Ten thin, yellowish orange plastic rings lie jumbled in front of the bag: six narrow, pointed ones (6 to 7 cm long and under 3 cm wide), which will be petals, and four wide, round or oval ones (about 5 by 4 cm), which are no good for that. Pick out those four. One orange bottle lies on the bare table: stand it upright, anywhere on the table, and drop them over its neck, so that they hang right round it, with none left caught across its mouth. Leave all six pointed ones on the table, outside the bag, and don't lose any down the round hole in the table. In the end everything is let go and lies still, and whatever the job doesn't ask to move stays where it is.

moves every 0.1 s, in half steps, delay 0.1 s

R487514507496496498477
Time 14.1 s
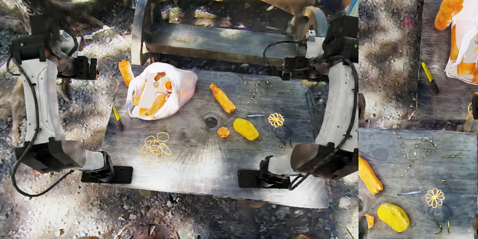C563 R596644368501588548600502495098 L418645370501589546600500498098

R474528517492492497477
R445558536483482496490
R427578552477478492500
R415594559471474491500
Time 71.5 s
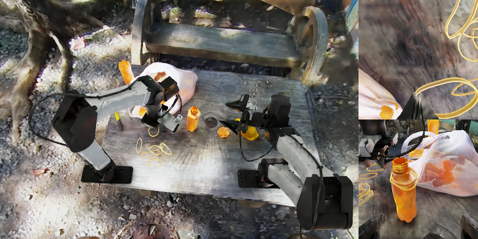C563 R540679351410523537538502592076 L476698349498600499457498410004

L610368533512498481500
L624384536510498481500
L632396537510498481500
L636422537508498481500
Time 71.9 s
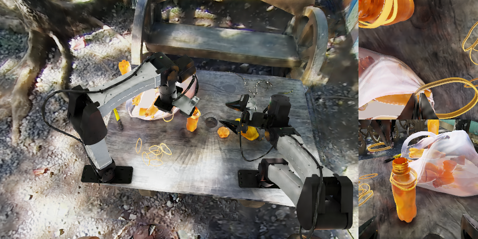C563 R540679351410523537538502592076 L493678355504600504457505410004

L638444534508498483500
L605476522505498485500
L569498509505498489500
L534494499503498492500
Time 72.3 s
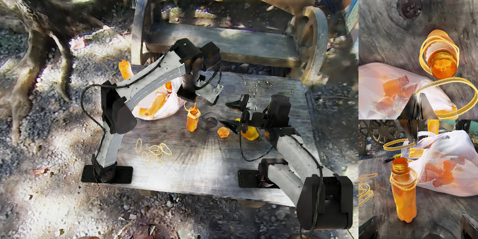C563 R540679351410523537538502592076 L511674362508599506457509410004

L526480497505498489500
L522476496505500489500
L522476496505500489500
L522478496505500489500
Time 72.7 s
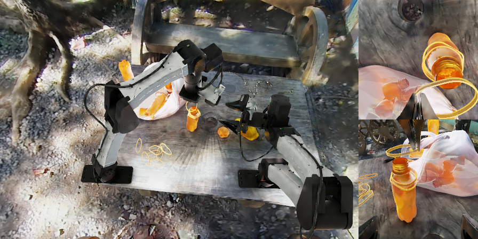C563 R540679351410523537538502592076 L513675362508600506458509410004

L520478496505500489500
L516482494503500494500
L508486495
L504490498
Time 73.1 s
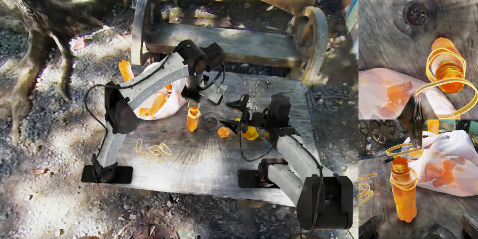C563 R540679351410523537538502592076 L515673362511599508459512410004

L498498498
hold
hold
hold
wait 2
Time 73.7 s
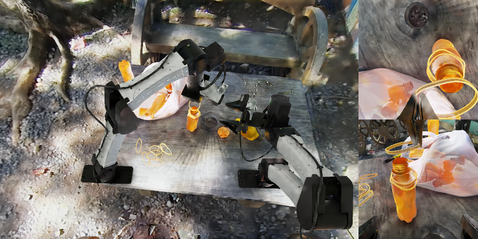C563 R540679351410523537538502592076 L515672362512599508459513410004

L498504496
L497508492
L497520490
L495524490
L493514491
L491504493
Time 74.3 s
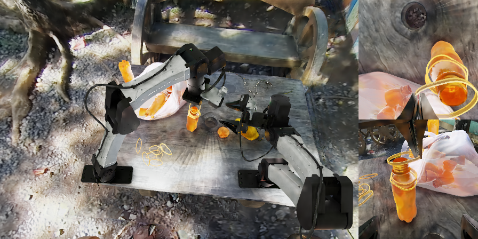C563 R540679351410523537538502592076 L516677361510599507459511410004

L493500495
L493500495
L493504493
L491506493
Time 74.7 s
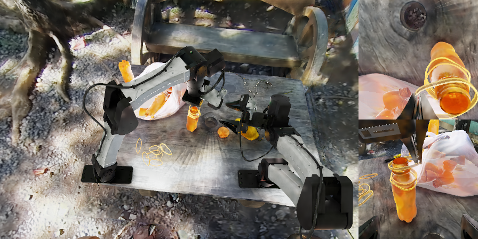C563 R540679351410523537538502592076 L516679361511599507459511410004

L491504493
L493496495
L493492495
L493490495
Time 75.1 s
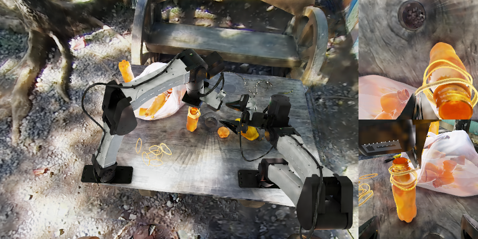C563 R540679351410523537538502592076 L515681361510599507459511410004

L493490495
L493490495
L493490495
L496490496
L498494498
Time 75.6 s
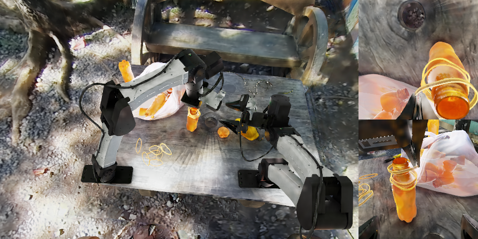C563 R540679351410523537538502592076 L515680361511599508459512410004

hold
hold
hold
hold
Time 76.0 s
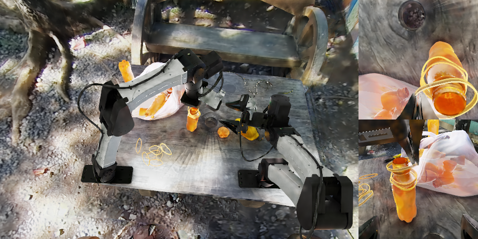C563 R540679351410523537538502592076 L515680361512599508459512410004

hold
L500502502500500500514
L502502502500500500507
L502500504
L502500504
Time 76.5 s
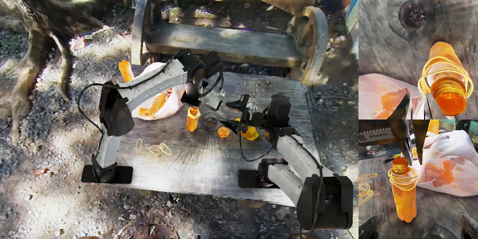C563 R540679351410523537538502592076 L515680361512599508459513410013

L503474506
L503448508
L475448490498486498500
L443476472494472501500
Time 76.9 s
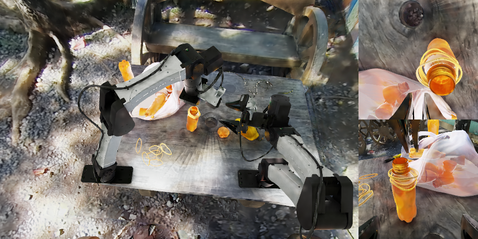C563 R540679351410523537538502592076 L514673360512599509459513410011

L408518449486448505500
L400530444488430501500
L396554442486418501500
L396572442484412504500
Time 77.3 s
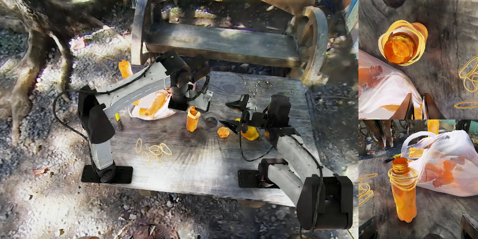C563 R540679351410523537538502592076 L500676351509599506481508402011

L398588444485410508500
L400592448487408507500
L402594449489408509500
L401596452491408509500
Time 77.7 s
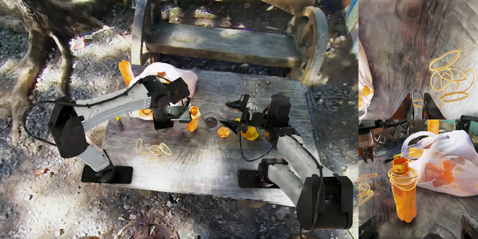C563 R540679351410523537538502592076 L483690339504600502522501402011

L414592460491418509500
L422586466493426509500
L452568483495450507500
L473552493497468506500
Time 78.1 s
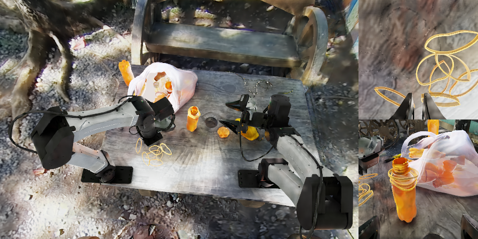C563 R540679351410523537538502592076 L470706331500600499556500417011

L490528503498482504500
L490518503498490504500
L490512503496494504500
L490510503496494504500
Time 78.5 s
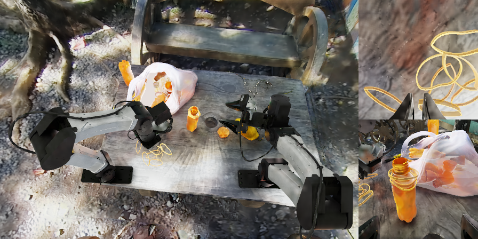C563 R540679351410523537538502592076 L469710330500600500563500422011

L490508505496496504500
L490508505499496506500
L492508503499498506500
L494506503
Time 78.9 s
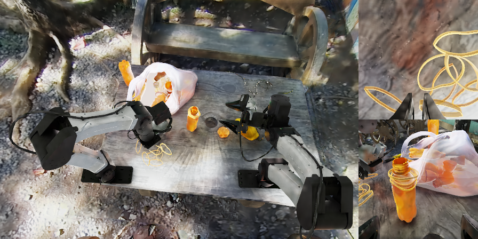C563 R540679351410523537538502592076 L468710331500600499564499423011

L496504502
L496502502
hold
hold
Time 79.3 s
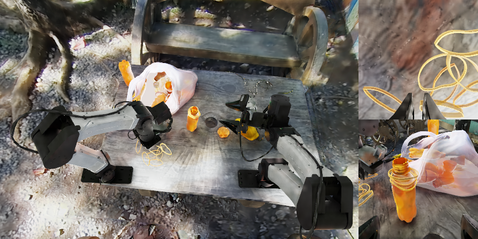C563 R540679351410523537538502592076 L468711331499600498564499424011

L496514500500498500507
L496524500500498500507
L494530499
L496526496
L498522496
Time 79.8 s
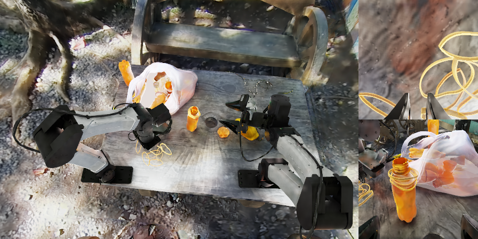C563 R540679351410523537538502592076 L467714331499600498565499424017

L500520498
L500518498
L500518498
L500516500
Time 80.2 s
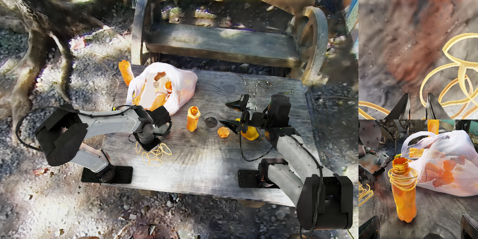C563 R540679351410523537538502592076 L467718330499600498565499424017

L500512500
L500506500
L500504500
L500504498
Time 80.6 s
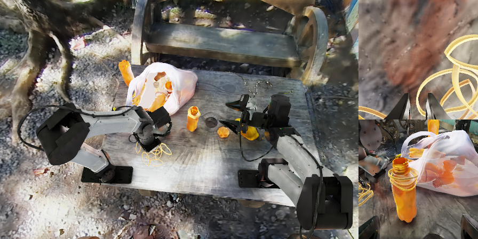C563 R540679351410523537538502592076 L467719330499600498565499424017

L500504500
L500504500
L500504500
L500504500
L500504500500500500495
L500504500500500500495
L500504498500500500495
L500504498500500500495
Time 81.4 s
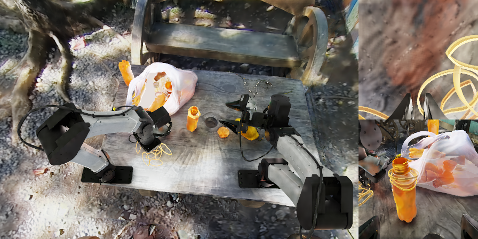C563 R540679351410523537538502592076 L467719331498600498565500424013

L500504498500500500495
L500504498500502500495
L498504496498502502495
L498504496
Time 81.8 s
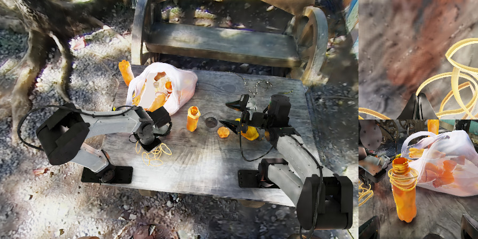C563 R540679351410523537538502592076 L467719331499600499566500425003

L498504496
L498504496
L498504496
L498504496498502502508
L498504496
L498504496
L498504496
L494500501
L491498507
L484496522
L476494537
